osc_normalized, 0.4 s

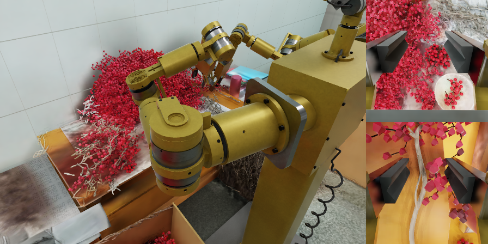R 653 -359 22, 39 -11 -91, 9 -98 15, 45. L 471 -50 245, 51 -38 -77, -86 -21 -46, 47. Camera -253 667 767, 61 -52 -60, -65 -76 0

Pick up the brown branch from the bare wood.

[0.000, 0.000, -0.003, -0.002, 0.000, 0.003, 0.07, 0.000, 0.000, 0.000, 0.000, 0.000, 0.000, -0.08]
